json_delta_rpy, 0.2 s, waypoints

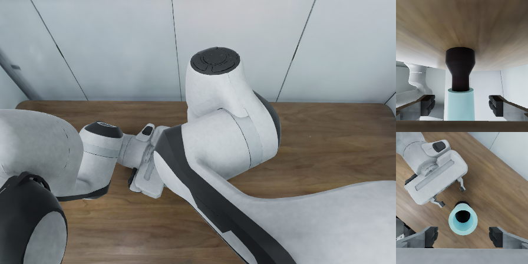R 431 -18 219, 1 -1 -100, 64 -77 1, 77. L 452 49 96, -23 -96 -17, 97 -23 1, 78. Camera 149 0 747, 54 2 -84, 2 -100 -1

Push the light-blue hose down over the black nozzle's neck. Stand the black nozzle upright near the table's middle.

{"right": {"position": {"x": 0.5, "y": 1.4, "z": 1.3}, "rotation": {"roll": 0.2, "pitch": 0.3, "yaw": 0.0}}, "left": {"position": {"x": -3.8, "y": 2.2, "z": 13.4}, "rotation": {"roll": 0.3, "pitch": 0.8, "yaw": -0.5}, "grip": 0.99}}
